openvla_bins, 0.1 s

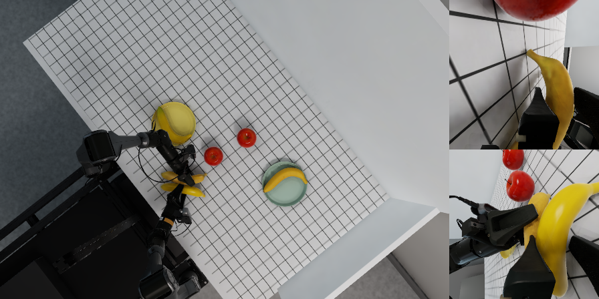R -170 162 1309, 36 -79 49, 9 55 83, 54. L -134 122 1310, 52 72 47, 21 42 -88, 49. Camera 1368, 0 -4 -100

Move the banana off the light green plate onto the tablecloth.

128 128 128 128 128 128 142 128 129 128 128 128 128 128
